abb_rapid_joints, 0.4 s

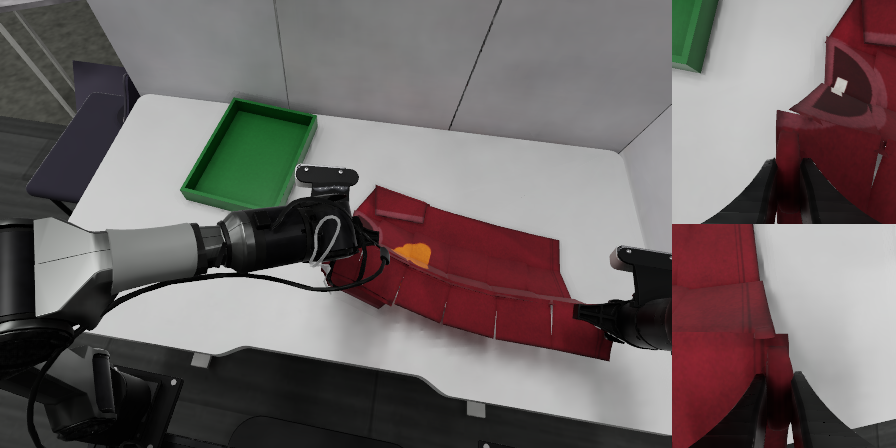R joints -14 68 -39 -10 47 -6, 227 -393 156, 29 -19 -94, -11 -98 17, 12. L joints -58 102 -76 28 61 -75, 284 42 167, 42 9 -91, 12 -99 -4, 12. Camera 18 -21 708, 47 9 -88, 18 -98 0
T_ROB_R: MoveAbsJ [-14.1,67.5,-38.7,-9.8,46.8,-5.6], vmax, fine, tool0;
T_ROB_R: g_MoveTo 11.7;
T_ROB_L: MoveAbsJ [-57.8,102.1,-75.8,28.2,61.1,-75.1], vmax, fine, tool0;
T_ROB_L: g_MoveTo 11.5;

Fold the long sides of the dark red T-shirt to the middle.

T_ROB_R: MoveAbsJ [-17.9,59.4,-53.1,-3.9,60.6,-18.4], vmax, fine, tool0;
T_ROB_R: g_MoveTo 0.0;
T_ROB_L: MoveAbsJ [-61.4,87.1,-74.7,27.0,62.5,-81.8], vmax, fine, tool0;
T_ROB_L: g_MoveTo 0.0;
